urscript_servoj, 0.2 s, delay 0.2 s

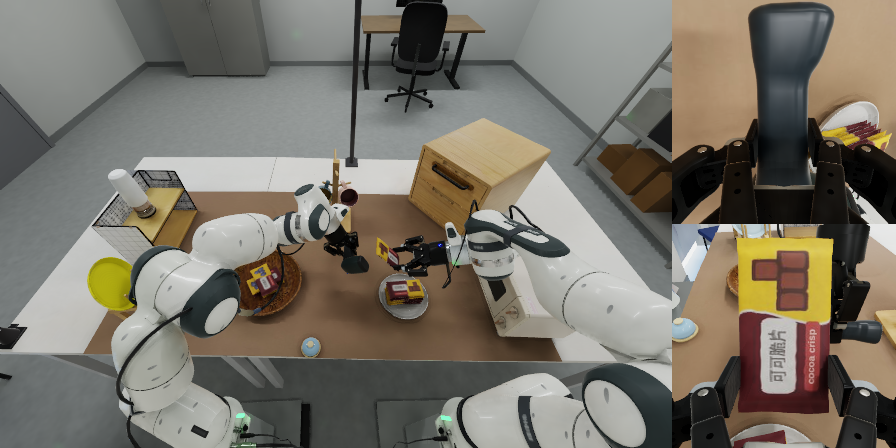R joints 16 -21 -15 -150 73 116 -123, 415 -169 209, 11 91 -40, 99 -12 0, 66. L joints -24 18 -12 -109 -32 133 -16, 512 -26 93, -10 -44 -89, 10 -90 43, 42. Camera -81 17 964, 65 1 -76, 1 -100 -1
servoj([0.2812, -0.3599, -0.2652, -2.6180, 1.2672, 2.0306, -2.1501]) # right
rq_move(64) # right
servoj([-0.4145, 0.3083, -0.2051, -1.9100, -0.5517, 2.3158, -0.2852]) # left
rq_move(133) # left

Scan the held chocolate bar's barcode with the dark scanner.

servoj([0.2812, -0.3599, -0.2651, -2.6180, 1.2657, 2.0306, -2.1501]) # right
rq_move(179) # right
servoj([-0.4058, 0.3297, -0.2163, -1.8613, -0.5874, 2.2641, -0.2764]) # left
rq_move(249) # left
